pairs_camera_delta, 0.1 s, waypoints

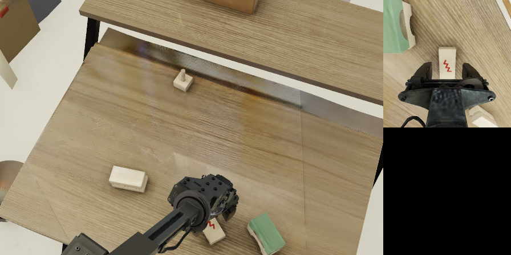R 33 161 825, 1 45 89, -87 44 -22, 53. Camera 847, 0 -45 -89

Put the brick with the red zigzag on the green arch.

position x=+0 y=+1 z=+5 rotation rx=-0.3 ry=-0.4 rz=+0.1 grip=+1
